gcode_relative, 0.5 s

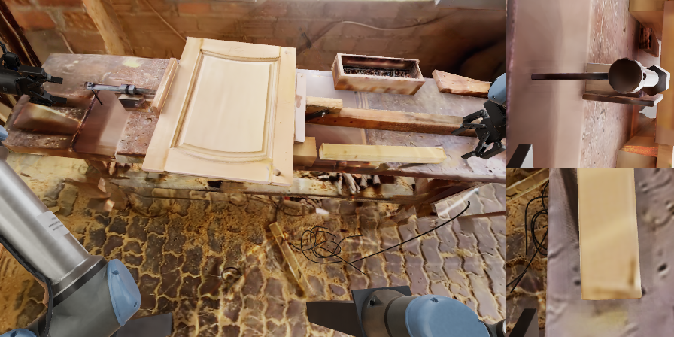R 475 -729 83, 2 36 -93, 99 -10 -1, 88. L 736 552 96, 8 -92 -39, 3 -39 92, 88. Camera 76 0 761, 46 -7 -89, -7 -100 4

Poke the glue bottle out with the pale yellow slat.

T1 G91 G1 X-1.8 Y-3.0 Z-3.5 A0.2 B-0.4 C0.6 S85.5
